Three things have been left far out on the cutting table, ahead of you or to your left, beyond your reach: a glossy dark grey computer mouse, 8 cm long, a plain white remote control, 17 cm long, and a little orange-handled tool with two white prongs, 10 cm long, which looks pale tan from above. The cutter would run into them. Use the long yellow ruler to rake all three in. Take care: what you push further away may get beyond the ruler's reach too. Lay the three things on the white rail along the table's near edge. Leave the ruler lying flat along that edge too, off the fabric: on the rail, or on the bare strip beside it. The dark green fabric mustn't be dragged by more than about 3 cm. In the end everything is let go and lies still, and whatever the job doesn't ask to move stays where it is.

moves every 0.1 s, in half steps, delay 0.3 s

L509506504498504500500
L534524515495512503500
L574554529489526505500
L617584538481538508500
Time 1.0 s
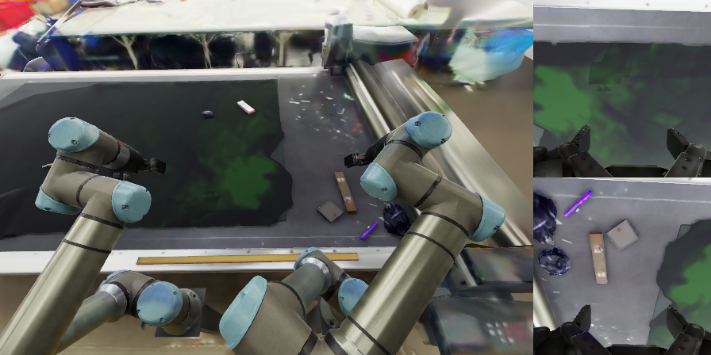C551 R576633373497588548400499497088 L395636372498590544400498499087

L653610534476552511500
L683632522473562516500
L702650497471570519500
L712664468470574521500
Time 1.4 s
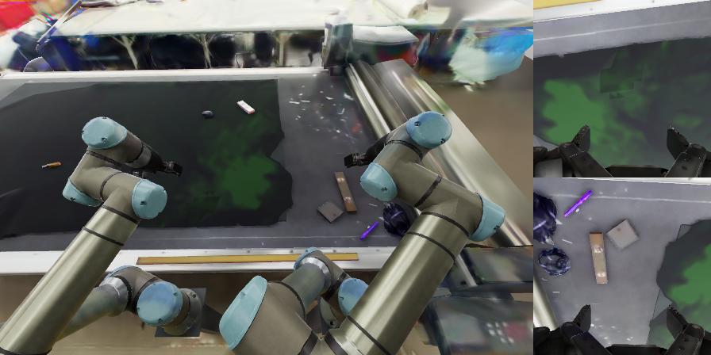C551 R576633373497588548400499497088 L409647377502593537401495516087

L711670436470578523500
L700674405471580527500
L678672379471580529500
L648666361474578530500
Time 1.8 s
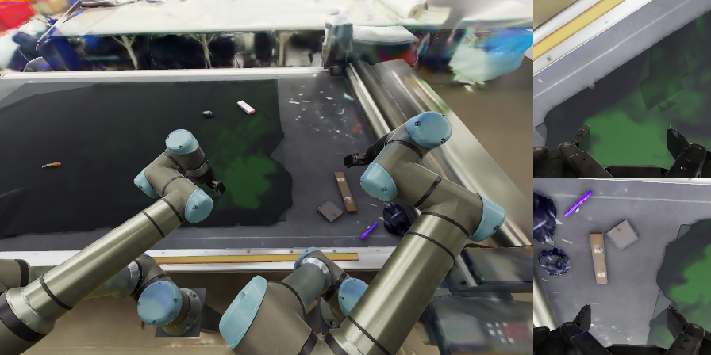C551 R576633373497588548400499497088 L445674375503598519418491557087

L616652354477574527500
L585636357481566527500
L557616369485558524500
L535594388488548521500
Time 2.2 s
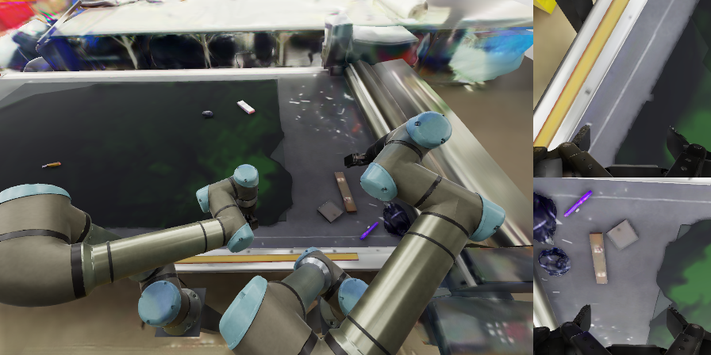C551 R576634373497588548400499497088 L476704354490599503457493590087

L519568416491536516500
L509542447494522511500
L503518477497510505500
L501504494
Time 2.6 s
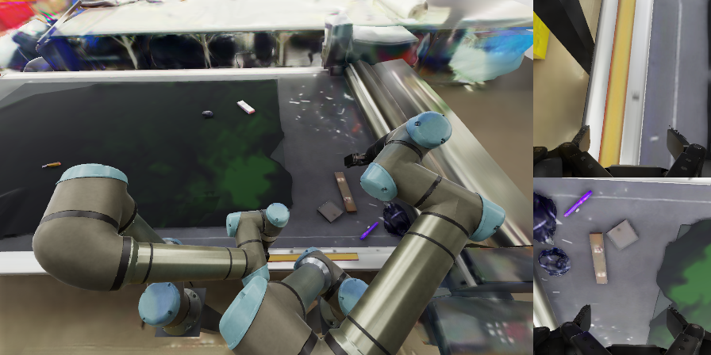C551 R576634373497588548400499497088 L486724331476597500492498600087

hold
hold
hold
L501516504
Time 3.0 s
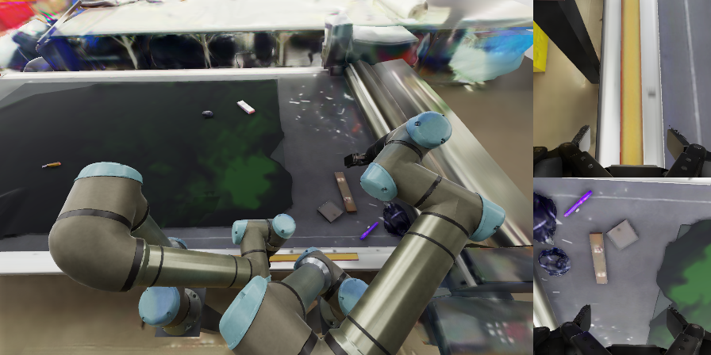C551 R576634373497588548400499497088 L487728326472596500499500600087

L500546510
L498560511
L497542507
L498514502
hold
